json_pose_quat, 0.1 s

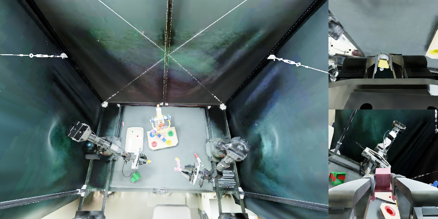R -169 -117 227, 17 97 17, 83 -23 50, 19. L -114 116 132, -16 -74 -65, 98 -7 -17, 16. Camera -218 19 1240, 44 -2 -90, 1 -100 2
{"right": {"position": [-0.169, -0.117, 0.227], "rotation": [0.321, -0.366, -0.530, -0.694], "gripper": 0.019}, "left": {"position": [-0.114, 0.116, 0.132], "rotation": [0.225, 0.639, 0.645, -0.355], "gripper": 0.016}}

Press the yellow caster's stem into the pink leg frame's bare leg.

{"right": {"position": [-0.169, -0.117, 0.230], "rotation": [0.324, -0.363, -0.525, -0.698], "gripper": 0.000}, "left": {"position": [-0.129, 0.091, 0.126], "rotation": [0.201, 0.675, 0.609, -0.365], "gripper": 0.000}}
